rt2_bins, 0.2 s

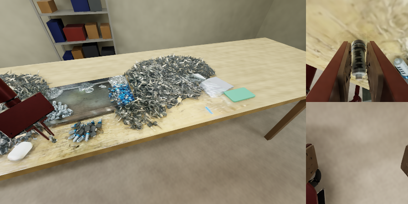R 339 -412 -437, 14 -1 -99, 4 -100 2, 74. L 709 386 35, -18 -35 -92, 90 -44 -1, 11. Base. Camera 431 2 452, 74 0 -67, 0 -100 0

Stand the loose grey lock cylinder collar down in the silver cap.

0 128 128 128 128 128 128 1 128 127 126 123 131 128 239 128 128 128
